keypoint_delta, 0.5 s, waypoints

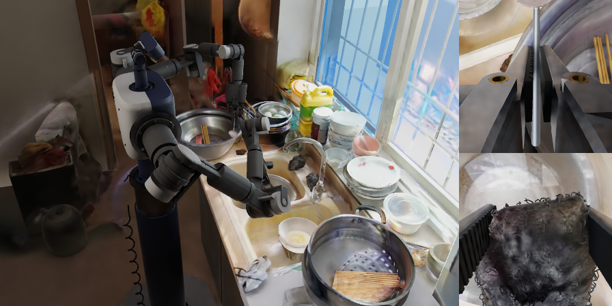R 163 1203 1505, 31 95 10, 19 4 -98, 60. L 22 1056 1775, -6 98 -21, -100 -4 6, 5. Camera 1358, 0 56 83, 100 0 0

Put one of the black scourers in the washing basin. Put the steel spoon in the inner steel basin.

R495610561492508452480502533 L429569595488494487478498495
